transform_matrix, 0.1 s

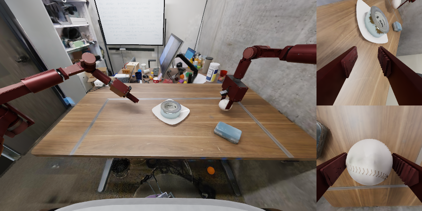R 599 -424 87, -1 0 -100, 100 -9 -1, 73. L 594 145 116, -8 -74 -66, -68 -45 58, 36. Base. Camera 58 1 513, 77 0 -63, 0 -100 -1
right matrix: 0.090 0.996 -0.011 0.599 0.996 -0.090 -0.001 -0.424 -0.002 -0.010 -1.000 0.087; gripper: 0.073
left matrix: 0.732 -0.677 -0.076 0.594 -0.494 -0.450 -0.744 0.145 0.470 0.582 -0.664 0.116; gripper: 0.036
base: 0.000 0.000 0.000

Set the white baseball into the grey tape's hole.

right matrix: 0.094 0.996 -0.002 0.602 0.996 -0.094 0.001 -0.388 0.000 -0.002 -1.000 0.125; gripper: 0.060
left matrix: 0.732 -0.677 -0.077 0.594 -0.494 -0.451 -0.744 0.145 0.469 0.582 -0.664 0.116
base: 0.000 0.000 -0.001
